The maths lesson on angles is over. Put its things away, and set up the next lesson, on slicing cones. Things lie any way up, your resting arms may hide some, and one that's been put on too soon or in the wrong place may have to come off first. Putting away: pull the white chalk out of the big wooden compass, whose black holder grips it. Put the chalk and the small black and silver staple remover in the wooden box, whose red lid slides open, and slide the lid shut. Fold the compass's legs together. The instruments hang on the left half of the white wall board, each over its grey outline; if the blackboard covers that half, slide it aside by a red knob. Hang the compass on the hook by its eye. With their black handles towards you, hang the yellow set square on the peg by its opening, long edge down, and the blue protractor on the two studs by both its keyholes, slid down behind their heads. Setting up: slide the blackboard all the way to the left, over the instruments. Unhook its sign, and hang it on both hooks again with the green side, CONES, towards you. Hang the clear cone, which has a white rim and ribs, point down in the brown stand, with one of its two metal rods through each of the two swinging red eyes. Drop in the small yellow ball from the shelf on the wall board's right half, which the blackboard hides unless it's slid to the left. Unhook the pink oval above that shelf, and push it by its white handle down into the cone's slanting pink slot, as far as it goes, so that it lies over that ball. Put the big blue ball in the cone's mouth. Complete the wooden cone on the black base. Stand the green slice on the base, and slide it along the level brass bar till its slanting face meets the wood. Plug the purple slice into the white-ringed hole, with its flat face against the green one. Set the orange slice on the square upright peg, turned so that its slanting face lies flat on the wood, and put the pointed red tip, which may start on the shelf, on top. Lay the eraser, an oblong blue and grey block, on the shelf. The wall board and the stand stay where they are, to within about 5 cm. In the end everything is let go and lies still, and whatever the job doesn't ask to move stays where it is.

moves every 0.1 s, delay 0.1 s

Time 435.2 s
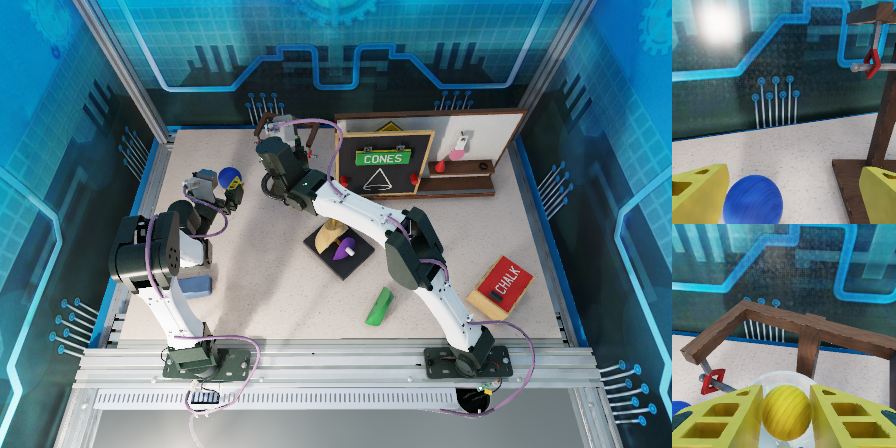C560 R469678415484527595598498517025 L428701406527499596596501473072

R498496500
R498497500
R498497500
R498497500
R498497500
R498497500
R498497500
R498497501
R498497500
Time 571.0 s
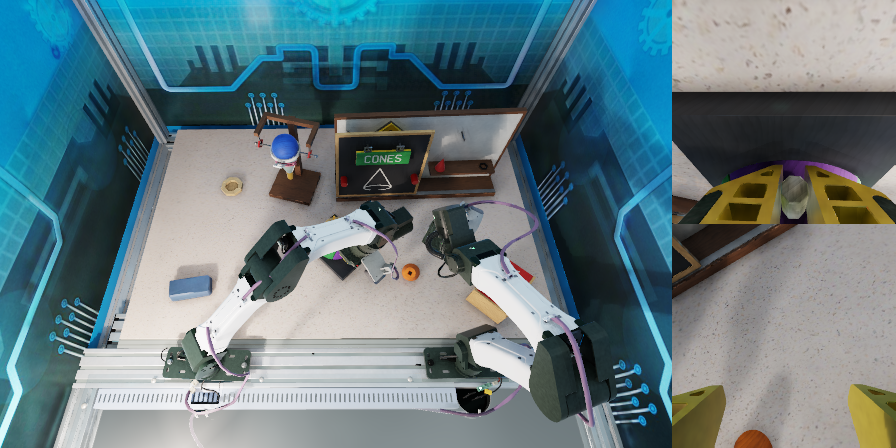C560 R574712365518577562590513458068 L512734364473594522431497428013

L495491493498500503517
L494481489497500505500
L501472490498500503500
L511465493501500499500
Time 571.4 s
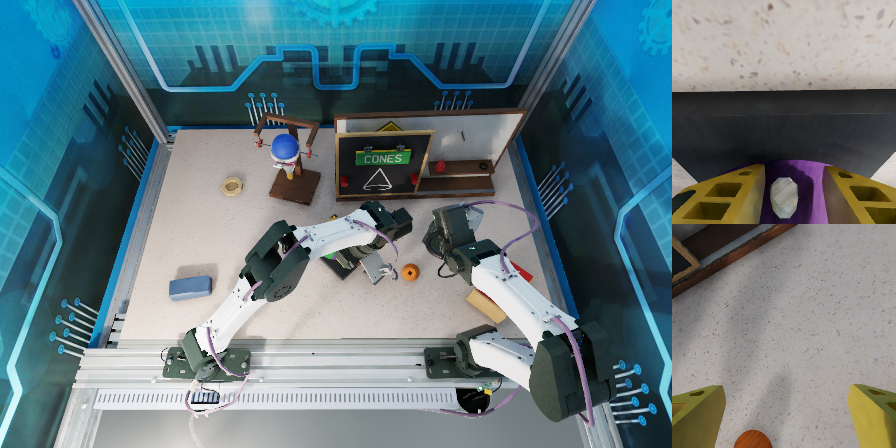C560 R574712365518577562590513458068 L510734363471593521431494428032

R502501498499501500500 L511461494503500495500
R503502496499503500500 L507460492503501495500
R499508489495505500500 L496467490502502496540
R496513482492508501500 L489467492502503496540
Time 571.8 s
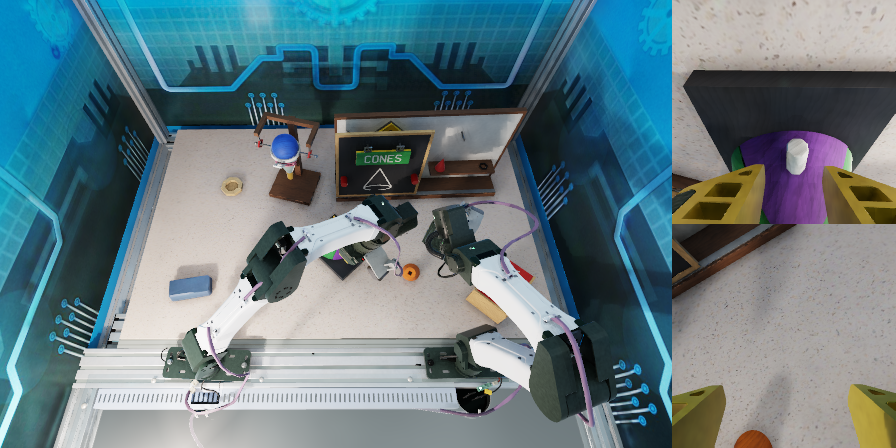C560 R574712365518577562590513458068 L513728364472594522432497427032

R488514474490510501500 L467465488502501497534
R483512469490514501500 L451465487502499497514
R471508465493512499500 L437465486504492497507
R463503465497511497500 L432464490506486497500
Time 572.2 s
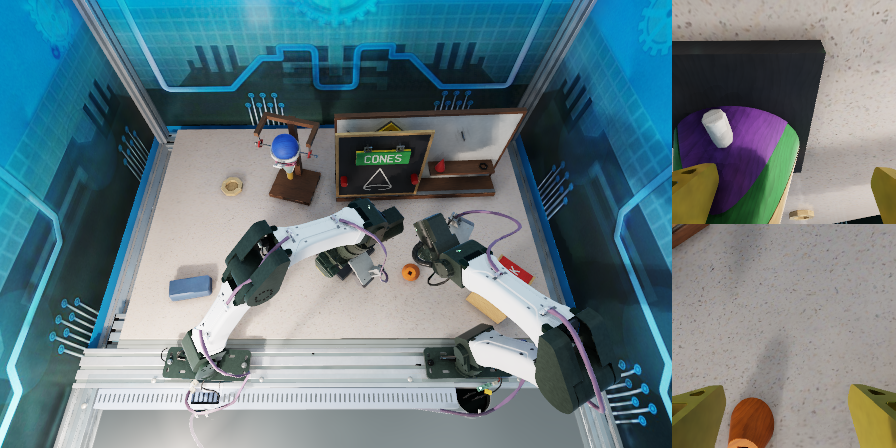C560 R568718357521582553587508452068 L500724357468593519433492426084

R460500467501508496500 L428468493507477498500
R464500470503507494500 L422474495508470501500
R474500475504507494500 L422479494508468502500
R480500481505505494500 L426481487507469503500
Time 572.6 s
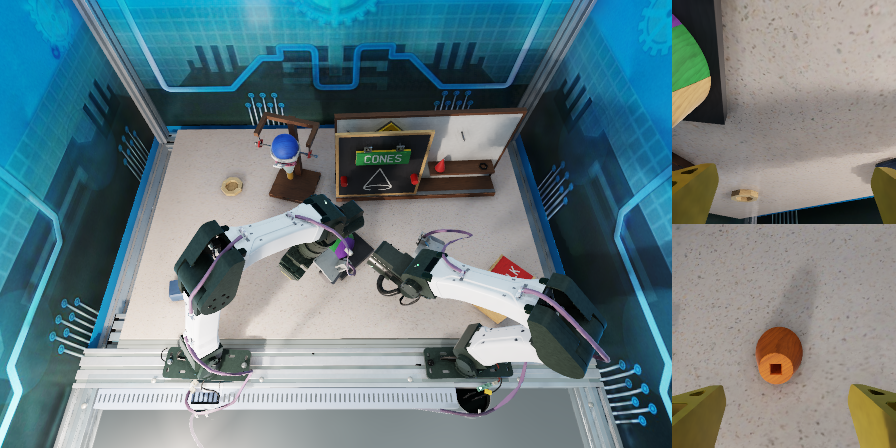C560 R551721345524582552589503454068 L477718354464592515451495413084

R486498491506504496500 L426484484507469503500
R488498498505501497500 L425486484506469504500
R499503506504502498500 L425491483506470504500
R507509512503503498500 L428493483505471504500
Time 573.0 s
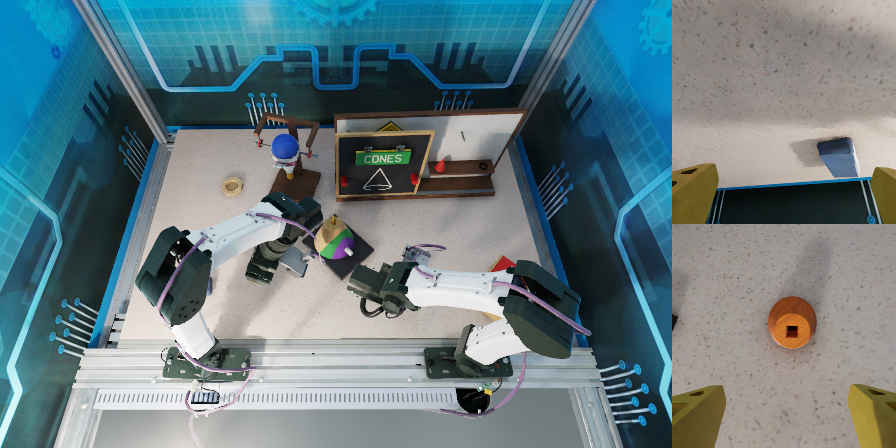C560 R546724341526580555589502454068 L452717350456590505483497402084

R511511513502503497500 L439495484504476504500
R515512510500503495500 L451496488505480503500
R511507506499501495500 L468497495506487501500
R507503504500500496500 L478498501508492500500
